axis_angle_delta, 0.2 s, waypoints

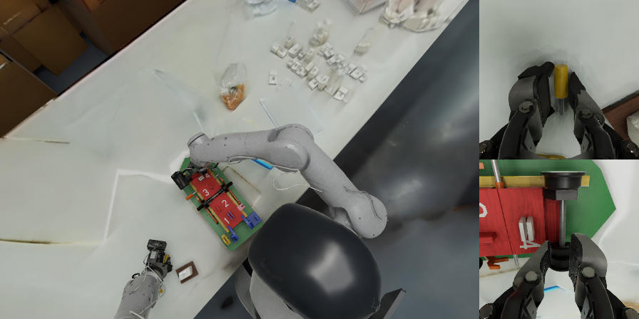R 537 -43 131, 17 19 -97, 98 -13 14, 19. L 385 318 14, 22 -30 -93, -81 -58 -1, 13. Camera 209 44 1186, 20 -22 -95, -74 -68 0

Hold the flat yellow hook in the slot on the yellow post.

right position: 0.0 0.0 0.0; gripper: 2.0
left position: -0.1 0.1 0.0; rotation: 0.00 0.18 0.98 0.5; gripper: 3.2
